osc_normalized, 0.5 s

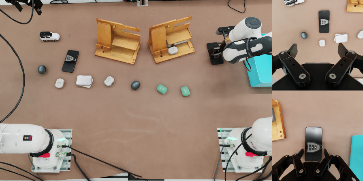R 532 -473 33, 15 2 -99, 10 -100 0, 83. L 541 508 419, -4 6 -100, -23 -97 -5, 88. Camera -48 26 1045, 32 2 -95, -1 -100 -3

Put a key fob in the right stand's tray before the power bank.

[0.001, 0.000, -0.004, 0.000, 0.008, 0.003, 0.03, 0.000, 0.000, 0.000, 0.000, 0.000, 0.000, -0.99]
